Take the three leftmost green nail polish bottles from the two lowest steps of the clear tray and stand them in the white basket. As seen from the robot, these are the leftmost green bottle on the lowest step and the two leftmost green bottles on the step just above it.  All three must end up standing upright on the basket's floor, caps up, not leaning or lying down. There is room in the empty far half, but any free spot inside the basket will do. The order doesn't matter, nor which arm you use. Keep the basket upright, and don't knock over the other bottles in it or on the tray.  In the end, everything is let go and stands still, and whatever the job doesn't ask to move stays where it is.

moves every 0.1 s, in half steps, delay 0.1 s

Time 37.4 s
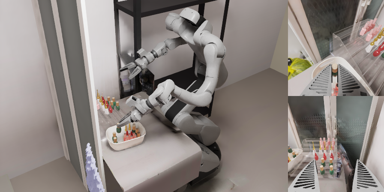C534 R463766699422535449446502584119e609717771 L460785585428569510513499599016e590750605

L498496503
L498496503
L498498503
L498498503
L498498503
L498498503
L498496503
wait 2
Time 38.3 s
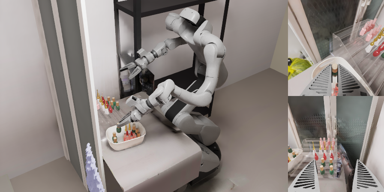C534 R463766699422535449446502584119e609717771 L460785585428569510512499599016e590750605

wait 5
L500518500499500497490
L500534500
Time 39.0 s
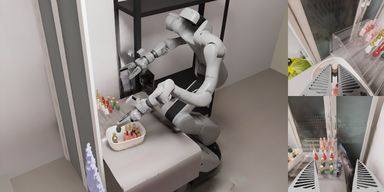C534 R463766699422535449446502584119e609717771 L460785585428569510512499599016e590750605

L500552500499500497490
L501564503501500496490e513506506
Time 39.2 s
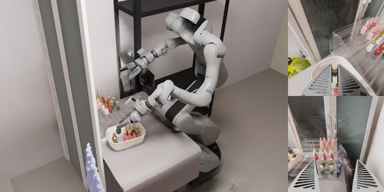C534 R463766699422535449446502584119e609717771 L460789585429570509513500599016e590751606

L503564502e517506504
L505560496
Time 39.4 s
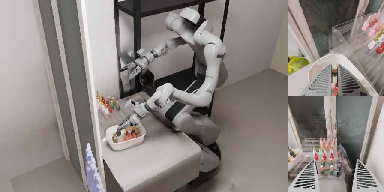C534 R463766699422535449446502584119e609717771 L460795586429570510512499599016e591752606

L504556498
L503552499
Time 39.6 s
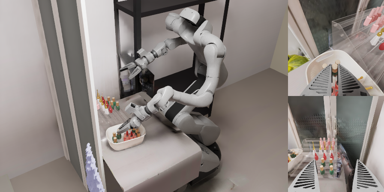C534 R463766699422535449446502584119e609717771 L460800585430571509512499599016e592753607

L502540501
L502530501
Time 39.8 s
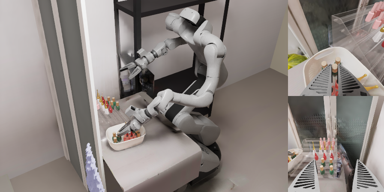C534 R463766699422535449446502584119e609717771 L460805586430571509512499599016e593754609

L502516501500500500514
L503508499500500500514
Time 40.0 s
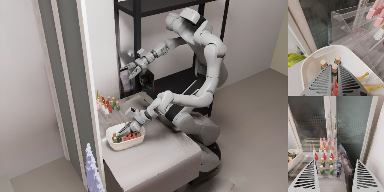C534 R463766699422535449446502584119e609717771 L460806586430571509513499599017e593754609

L501504498500500500512
hold
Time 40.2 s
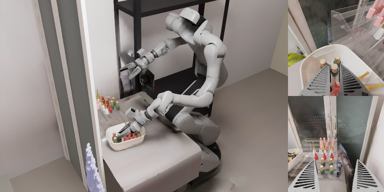C534 R463766699422535449446502584119e609717771 L460806586430571510513499599028e593754609

hold
hold
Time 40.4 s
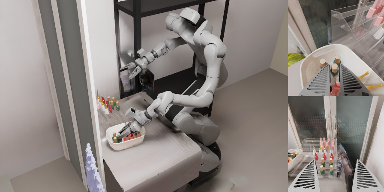C534 R463766699422535449446502584119e609717771 L460806586430571510513499599028e593754609

hold
hold
hold
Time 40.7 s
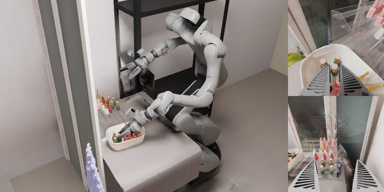C534 R463766699422535449446502584119e609717771 L460807586430571509513499599028e593754609

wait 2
L500476500
L500454500501500503500
L509418497499500509506
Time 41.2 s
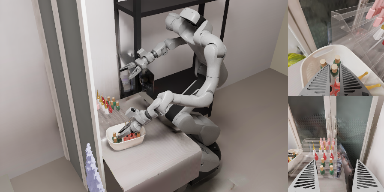C534 R463766699422535449446502584119e609717771 L460803586429570510513499599028e593754609

L519400493499500512506
L542412492502500516515
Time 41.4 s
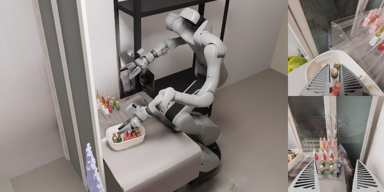C534 R463766699422535449446502584119e609717771 L461792585426567510513500599033e596753608

L558430493502500518513
L550460500501500513512e570504504
